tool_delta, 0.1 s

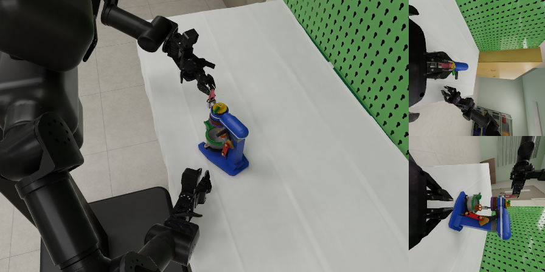R -3 975 592, 31 32 89, 94 0 -33, 15. L 22 785 811, 56 25 -79, -81 -2 -59, 14. Camera 1050, 0 79 61, 100 0 0

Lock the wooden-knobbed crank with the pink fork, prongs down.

R500500500500500500501 L499500501499499501486
